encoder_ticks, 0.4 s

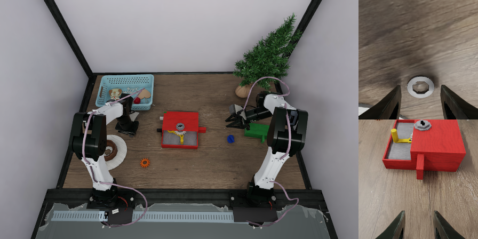R joints -10 111 75 -69 -55 -109, 325 -224 108, -1 83 -55, 100 0 -1, 28. L joints -7 108 67 -48 1 7, 324 263 18, 0 -1 -100, -24 -97 1, 39. Camera -168 -8 952, 52 2 -85, 0 -100 -2
1929,3313,2906,1259,1427,811,28,1964,3282,2815,1496,2064,2127,39

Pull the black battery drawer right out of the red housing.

1930,3313,2906,1259,1427,811,28,1964,3278,2814,1496,2064,2127,40
